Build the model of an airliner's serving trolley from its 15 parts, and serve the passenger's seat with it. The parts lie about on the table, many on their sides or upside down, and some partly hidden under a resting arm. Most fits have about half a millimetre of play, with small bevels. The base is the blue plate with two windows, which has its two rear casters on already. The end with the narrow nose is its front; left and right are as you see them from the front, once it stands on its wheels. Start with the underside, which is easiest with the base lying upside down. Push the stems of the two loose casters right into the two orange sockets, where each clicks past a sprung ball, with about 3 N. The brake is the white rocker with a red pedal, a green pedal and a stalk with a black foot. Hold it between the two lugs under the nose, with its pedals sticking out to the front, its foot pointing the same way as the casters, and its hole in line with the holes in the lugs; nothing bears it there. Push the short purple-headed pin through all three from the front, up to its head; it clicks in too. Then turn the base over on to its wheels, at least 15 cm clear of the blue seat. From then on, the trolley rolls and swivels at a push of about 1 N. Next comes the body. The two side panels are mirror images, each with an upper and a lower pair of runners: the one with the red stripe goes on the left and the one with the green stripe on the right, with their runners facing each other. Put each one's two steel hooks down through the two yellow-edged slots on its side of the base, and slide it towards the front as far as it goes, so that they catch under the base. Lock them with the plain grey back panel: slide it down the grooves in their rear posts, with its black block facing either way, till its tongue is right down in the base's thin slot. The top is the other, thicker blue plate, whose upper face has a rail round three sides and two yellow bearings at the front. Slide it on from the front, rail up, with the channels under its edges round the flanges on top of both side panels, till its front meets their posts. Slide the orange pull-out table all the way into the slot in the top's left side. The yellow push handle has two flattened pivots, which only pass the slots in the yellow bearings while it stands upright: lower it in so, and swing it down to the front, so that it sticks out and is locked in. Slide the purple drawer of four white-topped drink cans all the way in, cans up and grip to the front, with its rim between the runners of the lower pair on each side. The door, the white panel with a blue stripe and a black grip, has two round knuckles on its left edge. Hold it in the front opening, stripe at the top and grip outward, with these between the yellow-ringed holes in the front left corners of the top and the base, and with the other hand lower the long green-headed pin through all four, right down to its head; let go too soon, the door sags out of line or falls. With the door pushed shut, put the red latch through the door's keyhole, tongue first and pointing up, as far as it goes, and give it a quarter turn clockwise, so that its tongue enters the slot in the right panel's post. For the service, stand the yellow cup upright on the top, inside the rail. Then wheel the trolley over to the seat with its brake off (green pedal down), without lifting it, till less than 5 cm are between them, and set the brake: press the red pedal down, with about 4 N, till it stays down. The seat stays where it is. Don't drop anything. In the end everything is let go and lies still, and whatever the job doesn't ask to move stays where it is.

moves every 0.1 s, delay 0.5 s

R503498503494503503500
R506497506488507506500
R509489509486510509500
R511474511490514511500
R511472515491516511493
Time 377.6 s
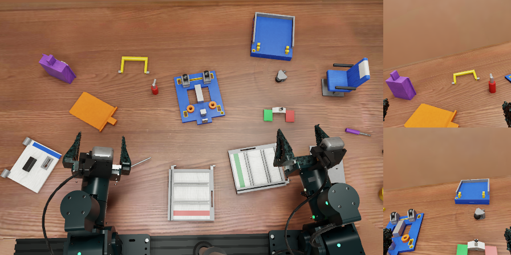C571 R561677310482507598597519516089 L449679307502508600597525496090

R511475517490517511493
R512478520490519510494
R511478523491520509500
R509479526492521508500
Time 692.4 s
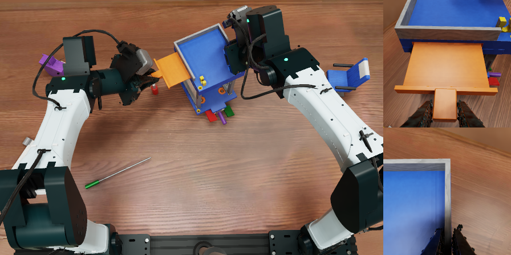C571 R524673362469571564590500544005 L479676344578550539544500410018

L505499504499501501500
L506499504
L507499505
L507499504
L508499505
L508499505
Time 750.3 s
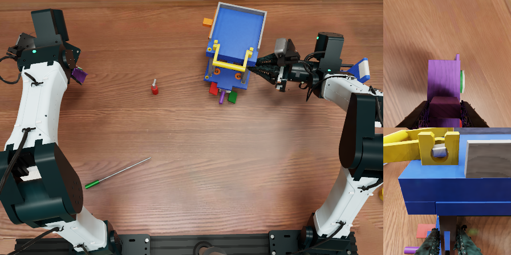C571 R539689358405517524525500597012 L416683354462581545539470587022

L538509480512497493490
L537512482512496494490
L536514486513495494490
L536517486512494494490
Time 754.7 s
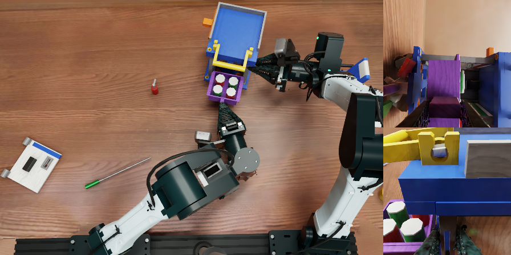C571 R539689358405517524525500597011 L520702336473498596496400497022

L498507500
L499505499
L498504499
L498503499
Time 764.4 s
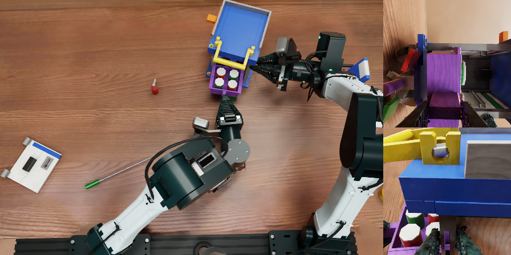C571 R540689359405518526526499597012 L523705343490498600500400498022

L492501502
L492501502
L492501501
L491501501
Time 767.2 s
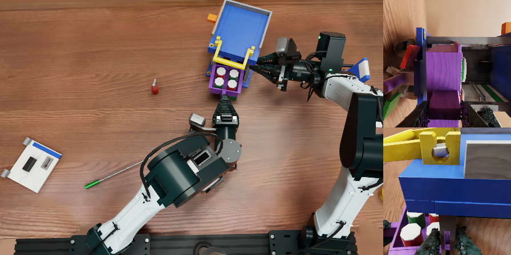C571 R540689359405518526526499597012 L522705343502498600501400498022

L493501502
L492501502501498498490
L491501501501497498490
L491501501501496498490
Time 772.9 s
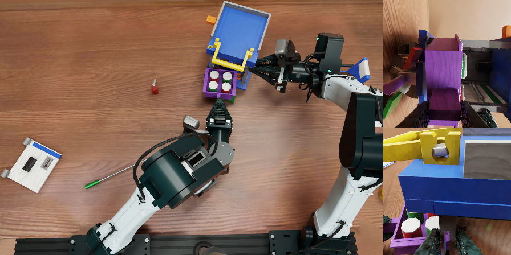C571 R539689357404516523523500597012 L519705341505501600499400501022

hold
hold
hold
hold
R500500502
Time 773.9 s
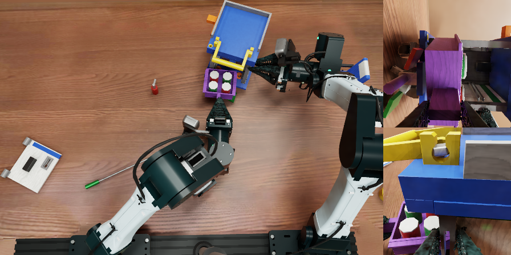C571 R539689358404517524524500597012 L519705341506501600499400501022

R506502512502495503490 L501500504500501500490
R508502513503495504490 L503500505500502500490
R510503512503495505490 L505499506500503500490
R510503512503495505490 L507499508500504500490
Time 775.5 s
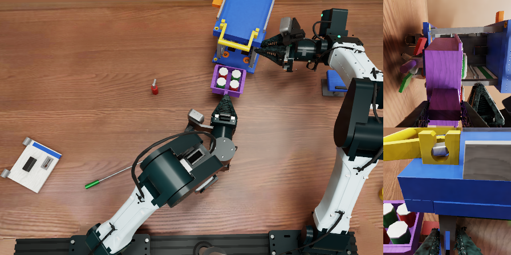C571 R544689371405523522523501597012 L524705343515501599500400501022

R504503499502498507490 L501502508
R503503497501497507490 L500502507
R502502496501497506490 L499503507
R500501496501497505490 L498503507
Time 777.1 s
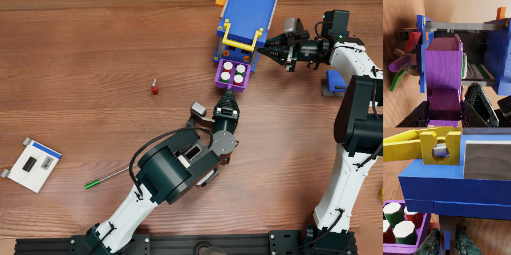C571 R546689372404517521521500598012 L526704346519500598499400500022

L497502508501503500490
L497502511501504500490
L499500510501504500490
L503497506501504499490
L505496505502503499490
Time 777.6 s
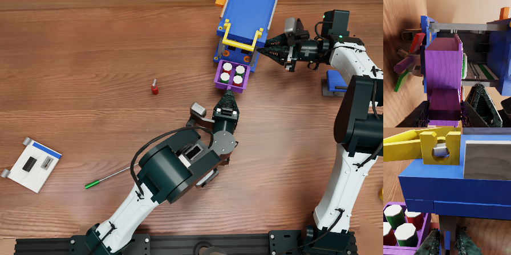C571 R546689372404517521521500598012 L526705346519501598500400501022

L505497506
L504498507
L503497507
L502498505
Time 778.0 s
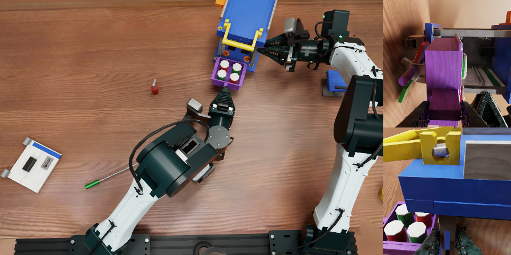C571 R546689372404517521521500598012 L524706350521502598501400501022

L502499502
hold
hold
hold
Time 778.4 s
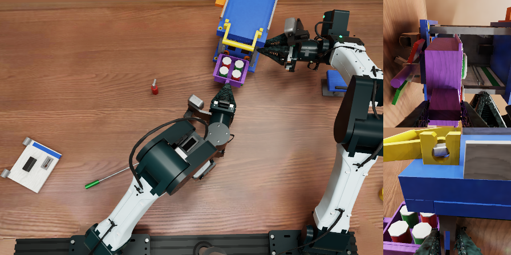C571 R546689372404517521521500598012 L525706352523500597500400500022

hold
L501500501
L502500501500501500490
L502500502
L502500502501501500490
L501499503
L501500504
L501498504
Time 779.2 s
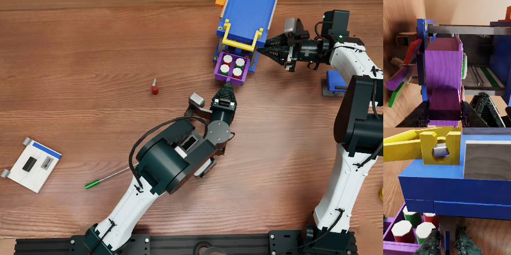C571 R546689372404517521521500598012 L526705353523500597500400500022

L501498504
L500499504
L500499504
L500500505
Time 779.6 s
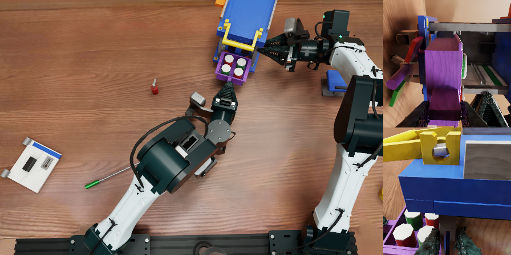C571 R546689372404517521521500598012 L527706354524500597501400500022

L501499505
L501500503
hold
hold
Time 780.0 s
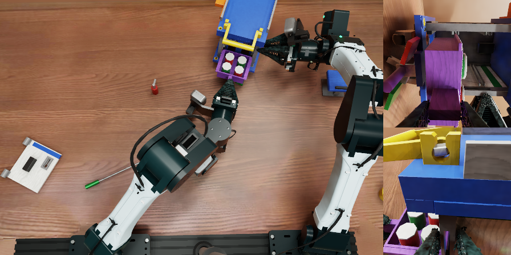C571 R546689372404517521521500598012 L527706355524499597500400499022

hold
L501499501
L501499502
L501499503
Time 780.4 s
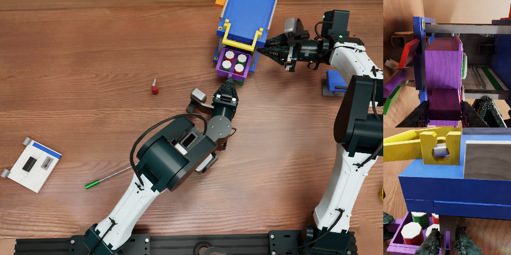C571 R546689372404517521521500598012 L527706356524499597500400499022

L501500503
L502500503
L502500503
L501500503
L501499503
L502500504
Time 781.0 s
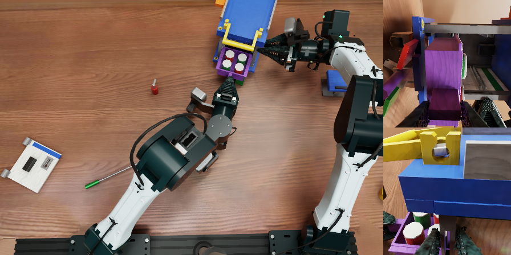C571 R546689372404517521521500598012 L527705357524499597500400499022

L502500505
L502500505
L502499505
L502499505
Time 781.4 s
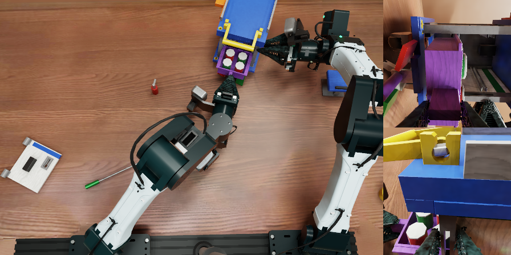C571 R546689372404517521521500598012 L528705358524499597500400499022

L502500506
L502500506
L502500506
L502500506
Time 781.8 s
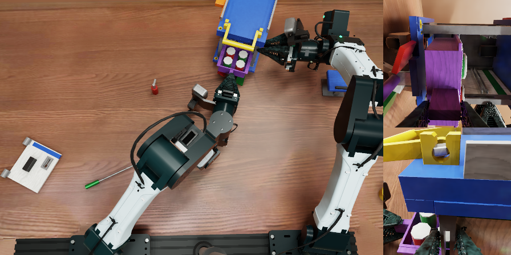C571 R546689372404517521521500598012 L528705359524499597500400499022

L502500506
L502500504
L501500502
hold
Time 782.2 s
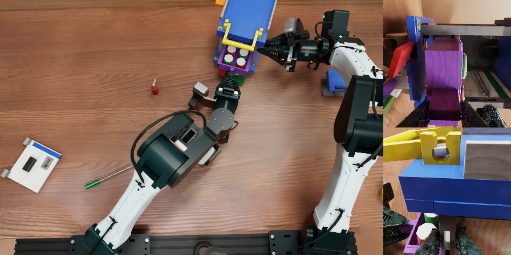C571 R546689372404517521521500598012 L529705361524499597500400499022

hold
L501500503
L502500505
L502500506
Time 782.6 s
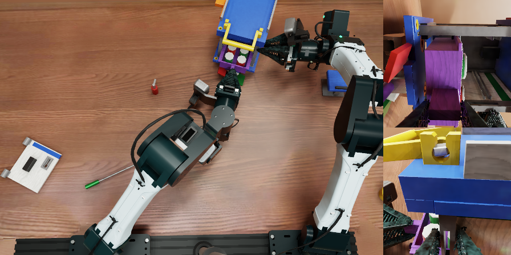C571 R546689372404517521521500598012 L529705363524499597500400499022

L502500506
L503500507
L503500509
L503499510
L503499510
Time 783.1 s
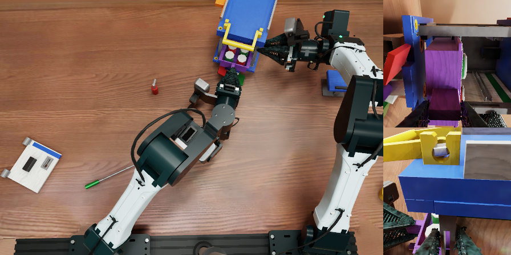C571 R546689372404517521521500598012 L529705364524499597500400499022

L503500510
L503500511
L503500511
L503499511
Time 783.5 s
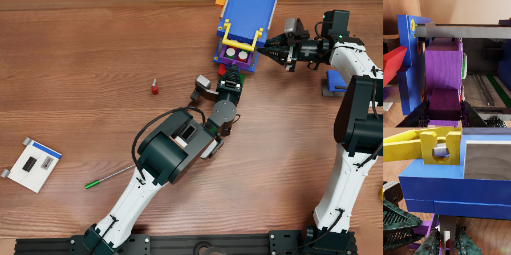C571 R546689372404517521521500598012 L530705367524499597500400499022

L503499510499500500490
L503499510
L503500510
L503500510
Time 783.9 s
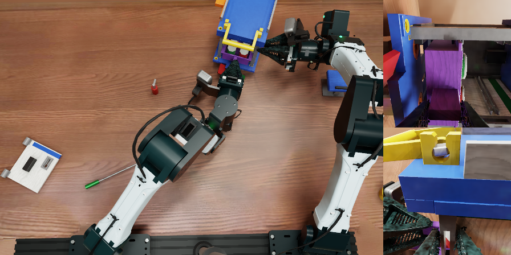C571 R546689372404517521521500598012 L531705370524499597500400499022

L501499511
R497500499 L499500511
R496500499 L498500511
R495500498 L498499512
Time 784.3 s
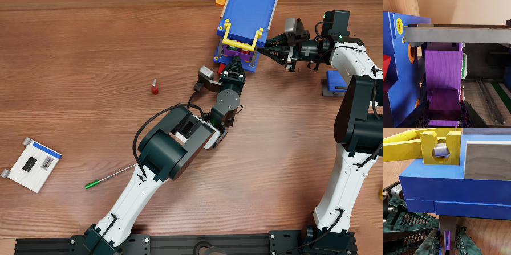C571 R546689372404517521522500598012 L533705373524500597500400500022

R495500498 L497500512
R495500498 L497499512
R495500498 L497499512
R495500498 L497500512
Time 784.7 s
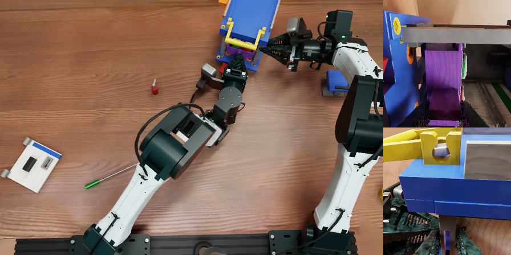C571 R547689372404518522523500597012 L535705375525500597500400500022

R495500498 L497499510
R495500498 L496500507
R494500498 L495499505
R493500497500498500490 L495499505
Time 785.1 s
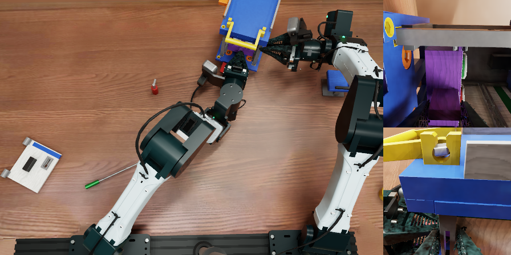C571 R547689372404518523523500597012 L535705377525500597500400500022

R493500497 L494498506
R493499497500498501490 L495497506
R493499498 L495497505
R493499498 L495497505
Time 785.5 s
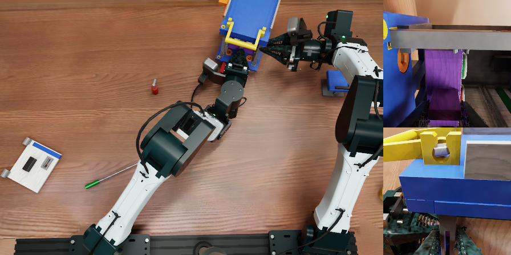C571 R547689372404518522523500597012 L536705379525500597500400500022

R495499498 L496498504
R496500498500499500490 L498499503
R497499500 L498499503
R497500500 L498499503
R497499500 L498499503
R497499500 L498500503
R497499500 L498500502
R497499500 L498499502
R497499500 L497500502
R497499500 L498499502
R497500500 L498500502
R497499500 L498499502
R497499500 L498500502
R497499500 L498499501
R497499500 L498499501
R497499500 L498500501
R497499500 L498500501
R498499500 L499500503500501500490
R499500500 L499501505
R497500499500499500490 L499500505
R495500499499499501490 L498500505
R494500498 L497499504
R494500497497498502490 L497499504
R493501495497498502490 L497498503
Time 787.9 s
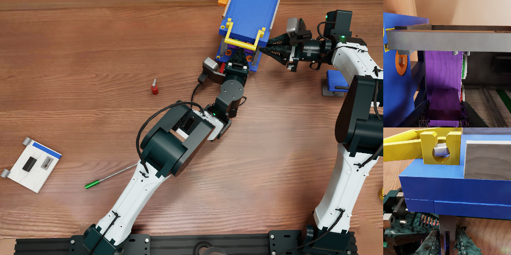C571 R547689372404518522522500597012 L536705379525500597500400500022

R493500496498498502490 L497498503
R493500496498498502490 L496497503
R493501495497498502490 L496498503
R493501495497498502490 L497498503
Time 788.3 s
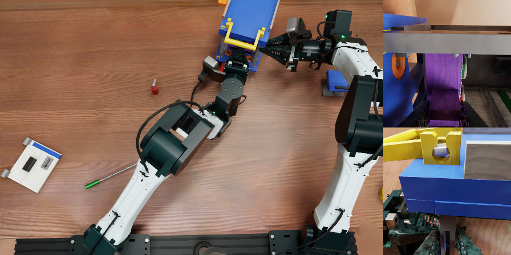C571 R547689372404518522522500597012 L536705380525500597500400500022

R493500496498498502490 L497498503
R495500497 L498498502
R497500499499499501490 L499499500
R498500500500499501490 L499500500
R499500500501500501490 L499501500
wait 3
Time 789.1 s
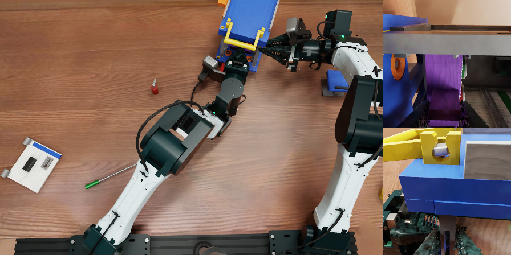C571 R547689372404518522522500598012 L536705380526500597500400500022

hold
hold
hold
hold
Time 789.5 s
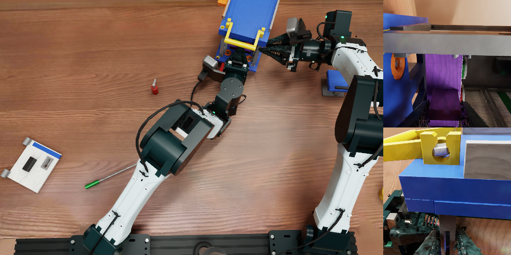C571 R547689372404517522522500598012 L536705381525500597500400500022

hold
hold
hold
hold
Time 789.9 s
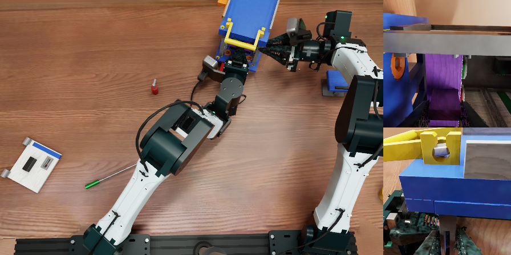C571 R547689372404517522522500598012 L536705381525500597500400500022

hold
L500501499499501500514
L500500499499501500508
hold
R502500502 L501503497
R503500502498502498490 L502503497
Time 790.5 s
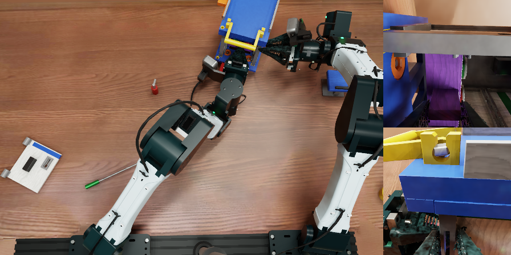C571 R547689372404516522522500598012 L536705381525500597500400500022

R504500503498502498490 L502503497
R503500503 L501502494
R503500503 L500502490
R503500503 L498503487
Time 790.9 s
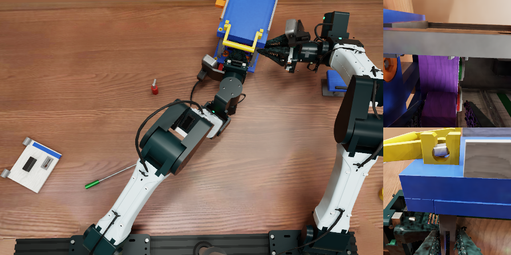C571 R546689371403515520520499598012 L535704381525499597500400499029

R503500503 L497503485
R504500503 L497501483
R504500503 L496499481498499500500
R504500503 L493497478497498501500
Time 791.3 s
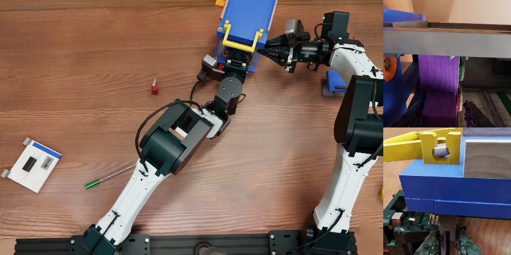C571 R546689371403515520520500598012 L535704381525499597500400499029

R505500503 L491494477496498502500
R504500503 L492491477496498501500
R502499503 L496487483
R502499503 L498484486
